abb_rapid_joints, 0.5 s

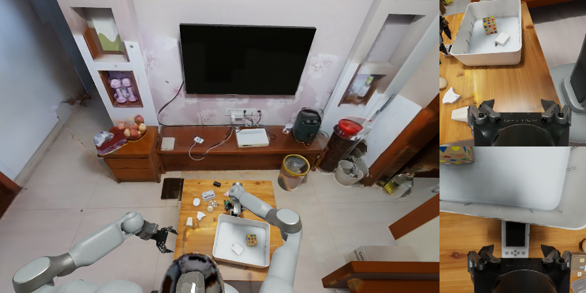R joints 7 68 -76 60 -38 38 -48, 590 -152 44, 12 1 -99, 2 100 1, 87. L joints 24 -10 38 -115 -25 12 53, 325 174 189, 1 -58 -81, -99 11 -9, 87. Camera -66 -45 1394, 68 0 -74, 3 -100 2
T_ROB_R: MoveAbsJ [7.0,68.1,-75.5,60.5,-38.1,38.1,-48.0], vmax, fine, tool0;
T_ROB_R: g_MoveTo 86.5;
T_ROB_L: MoveAbsJ [23.7,-10.1,38.1,-115.1,-25.0,12.4,52.9], vmax, fine, tool0;
T_ROB_L: g_MoveTo 86.8;

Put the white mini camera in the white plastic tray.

T_ROB_R: MoveAbsJ [6.5,69.8,-78.1,57.2,-38.9,37.7,-45.2], vmax, fine, tool0;
T_ROB_R: g_MoveTo 87.3;
T_ROB_L: g_MoveTo 86.7;
